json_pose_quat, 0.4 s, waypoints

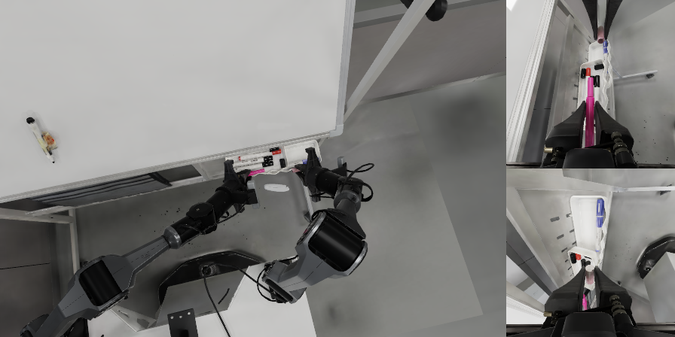R 284 -430 -101, 51 32 -80, -85 3 -53, 14. L 301 -269 -89, 49 -58 -65, -80 0 -60, 13. Camera 115 -257 831, 22 -4 -98, -23 -97 -1
{"right": {"position": [0.284, -0.430, -0.101], "rotation": [0.306, -0.692, 0.648, -0.081], "gripper": 0.014}, "left": {"position": [0.301, -0.269, -0.089], "rotation": [0.010, -0.568, 0.708, -0.420], "gripper": 0.013}}

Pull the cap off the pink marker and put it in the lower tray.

{"right": {"position": [0.300, -0.464, -0.151], "rotation": [0.312, -0.694, 0.643, -0.081], "gripper": 0.000}, "left": {"position": [0.313, -0.289, -0.123], "rotation": [0.009, -0.565, 0.707, -0.425], "gripper": 0.000}}
